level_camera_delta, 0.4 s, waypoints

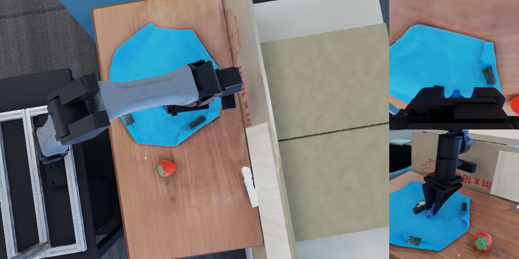R -76 1028 141, -21 98 3, 14 6 -99, 18. Camera 1052, 0 100 7, 100 0 0

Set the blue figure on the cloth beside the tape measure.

R502502504501499499482
